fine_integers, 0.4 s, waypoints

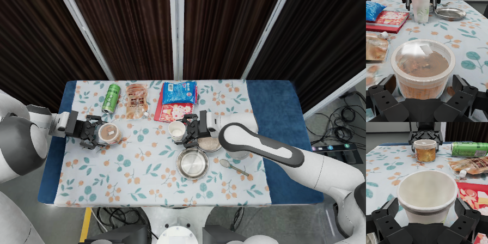R 485 -17 48, -1 93 -38, 100 0 -1, 85. L 475 288 30, -3 -87 -49, -100 3 1, 85. Camera 185 -35 882, 39 -1 -92, 1 -100 2
48454,-1652,4840,-14898,-14809,-9895,8494,47509,28829,2965,15548,-15837,8937,8492

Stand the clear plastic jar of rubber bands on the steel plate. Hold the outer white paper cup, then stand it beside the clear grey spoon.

48500,-944,4126,-15229,-15004,-9844,8494,47656,27427,2985,15733,-15913,9017,8492
